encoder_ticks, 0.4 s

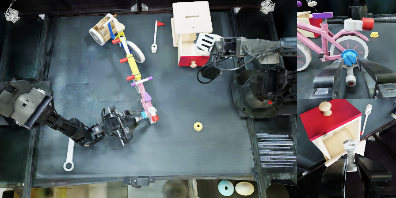R joints -15 -31 52 -37 45 -68, 163 -227 158, 53 33 -78, 13 88 46, 12. L joints -31 37 37 -55 -78 18, -81 1 44, 36 -93 -6, -93 -36 -6, 24. Camera -290 -27 914, 30 0 -95, -3 -100 -1
1874,1692,2639,1629,2559,1278,12,1690,2471,2465,1423,1163,2248,24

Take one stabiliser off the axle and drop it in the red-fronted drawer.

1843,1795,2546,1606,2695,1119,0,1690,2471,2465,1423,1163,2248,0
